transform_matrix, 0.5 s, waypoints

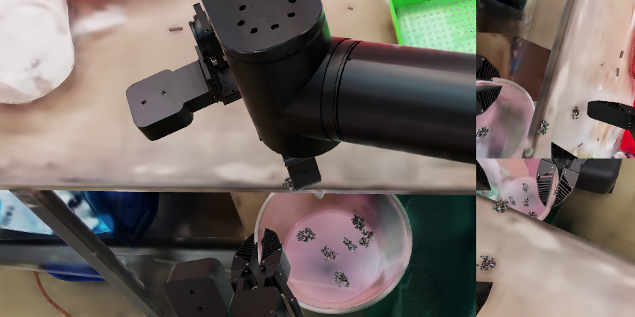R 474 28 5, -14 -4 -99, 95 26 -15, 94. L 390 70 -55, 81 -16 -56, -3 -97 24, 4. Camera 145 -19 860, 36 11 -93, -10 -98 -15
right matrix: -0.259 0.955 -0.145 0.474 0.966 0.257 -0.035 0.028 0.004 -0.149 -0.989 0.005; gripper: 0.094
left matrix: 0.581 -0.034 0.813 0.390 0.173 -0.971 -0.164 0.070 0.795 0.236 -0.559 -0.055; gripper: 0.004

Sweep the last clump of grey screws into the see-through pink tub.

right matrix: -0.225 0.965 -0.134 0.471 0.974 0.223 -0.035 0.027 -0.004 -0.139 -0.990 -0.006
left matrix: 0.577 -0.017 0.817 0.391 0.175 -0.974 -0.143 0.087 0.798 0.225 -0.559 -0.056; gripper: 0.000
